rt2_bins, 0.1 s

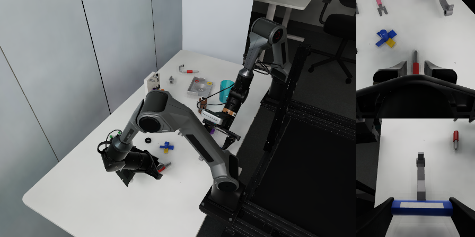R 131 86 46, 9 70 -71, 99 -13 0, 80. L 264 280 57, -23 -67 -70, -94 34 -1, 29. Camera -106 758 851, 37 -63 -69, -86 -51 0

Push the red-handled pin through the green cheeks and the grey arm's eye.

0 128 128 128 128 128 128 157 128 128 123 128 128 128 180
